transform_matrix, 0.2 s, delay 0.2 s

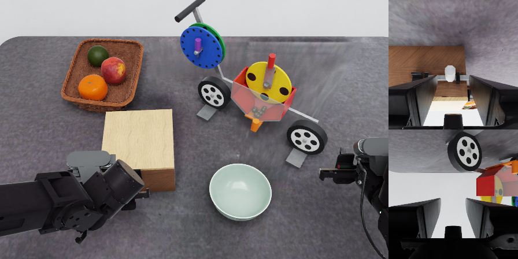R 275 -319 177, 91 0 -42, 0 100 0, 35. L 236 170 86, 64 7 -77, -9 100 1, 43. Camera -138 0 753, 63 -1 -78, 0 -100 1
right matrix: -0.420 -0.004 0.908 0.275 -0.003 1.000 0.003 -0.319 -0.908 -0.002 -0.420 0.177; gripper: 0.035
left matrix: -0.764 -0.089 0.639 0.236 -0.061 0.996 0.067 0.170 -0.642 0.012 -0.767 0.086; gripper: 0.043

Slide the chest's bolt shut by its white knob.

right matrix: -0.419 -0.006 0.908 0.275 -0.004 1.000 0.004 -0.319 -0.908 -0.002 -0.419 0.176; gripper: 0.037
left matrix: -0.764 -0.069 0.642 0.246 -0.054 0.998 0.043 0.165 -0.643 -0.002 -0.766 0.074; gripper: 0.000
